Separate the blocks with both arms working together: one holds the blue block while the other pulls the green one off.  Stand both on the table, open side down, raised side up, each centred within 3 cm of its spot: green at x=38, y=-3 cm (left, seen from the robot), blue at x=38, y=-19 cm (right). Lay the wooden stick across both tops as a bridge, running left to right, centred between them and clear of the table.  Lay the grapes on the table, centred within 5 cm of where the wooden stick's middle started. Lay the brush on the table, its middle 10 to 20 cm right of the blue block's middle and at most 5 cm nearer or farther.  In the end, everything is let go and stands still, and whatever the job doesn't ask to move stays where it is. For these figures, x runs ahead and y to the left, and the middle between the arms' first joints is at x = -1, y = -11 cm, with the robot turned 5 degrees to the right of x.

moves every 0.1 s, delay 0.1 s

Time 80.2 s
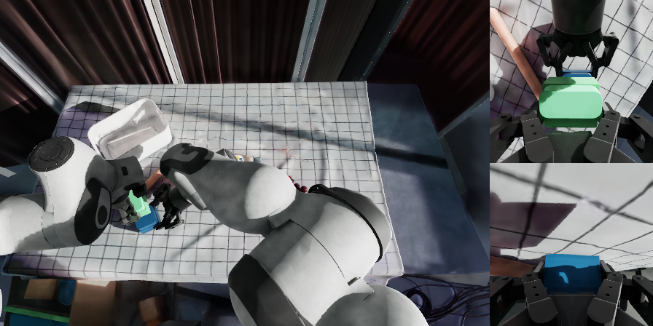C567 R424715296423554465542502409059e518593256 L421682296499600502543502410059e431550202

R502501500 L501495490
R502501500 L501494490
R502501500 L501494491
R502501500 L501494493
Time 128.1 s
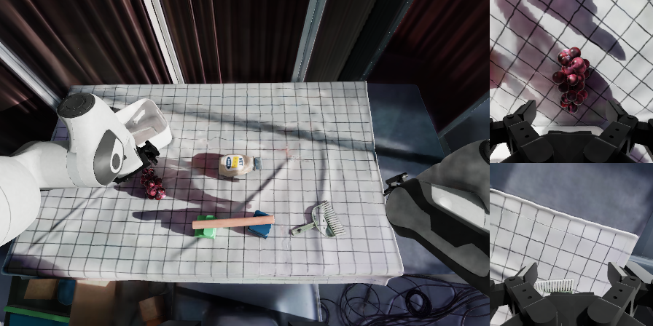C567 R596682293500600501534501406085e569551201 L419692325501600501419501442085e425559231

done
